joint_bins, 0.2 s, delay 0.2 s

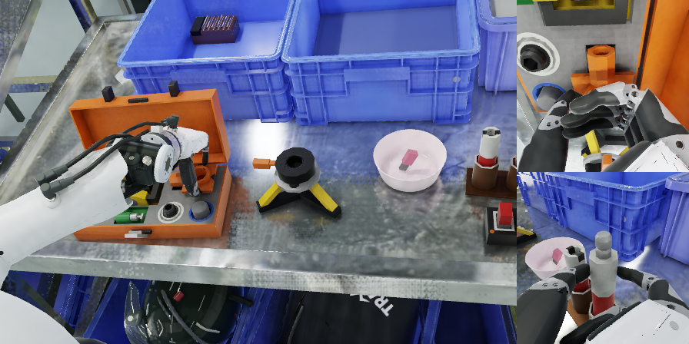R joints -46 -69 56 -92 -71 16 -28, 592 -401 124, 74 62 -24, 64 -77 -1, 23, tips 14 102 190, 12 156 200, -3 112 149, -21 118 147, -39 122 154. L joints -88 21 -93 -75 -7 45 -46, 605 122 53, 0 -31 -95, 100 -4 1, 60, tips 73 94 183, 66 179 187, 66 116 142, 83 113 134, 100 129 128. Camera 3 -176 721, 66 21 -72, 10 -98 -19

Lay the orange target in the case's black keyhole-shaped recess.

128 128 128 128 127 128 129 0 128 128 128 128 128 128 128 128 128 128 128 128 128 128 128 128 128 128 128 128 128 127 192 128 128 128 128 129 128 128 128 128 128 128 128 128 128 128
